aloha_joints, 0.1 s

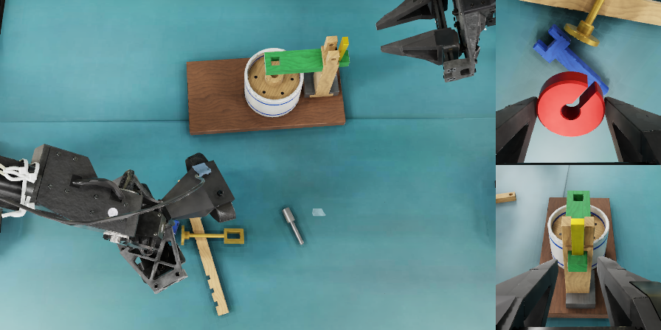R joints -68 -5 51 -93 -65 48, 210 -184 177, -9 94 -34, 100 9 0, 25. L joints -10 7 29 0 54 -38, -49 139 64, 1 1 -100, -87 -48 -1, 48. Camera -157 4 837, 27 0 -96, 0 -100 0
[-0.171, 0.130, 0.512, 0.007, 0.939, -0.668, 0.73, -1.193, -0.080, 0.883, -1.619, -1.132, 0.834, 0.38]

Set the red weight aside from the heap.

[-0.172, 0.116, 0.502, 0.009, 0.937, -0.669, 0.07, -1.193, -0.080, 0.883, -1.619, -1.132, 0.834, 0.40]
